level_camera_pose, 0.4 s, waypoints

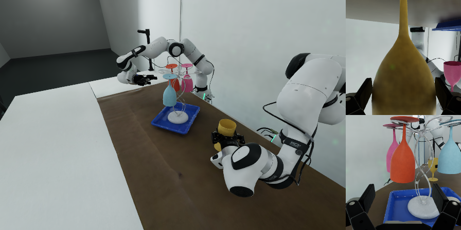R -141 400 997, 89 -11 -44, -44 7 -90, 87. L 272 501 562, 17 11 98, -99 -1 17, 87. Camera 616, 0 58 81, 100 1 0
R465600499589489456456507410087 L568625390517511598401499517087

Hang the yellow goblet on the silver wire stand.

R465600499589489456456507410088 L567624390515509598401500515088
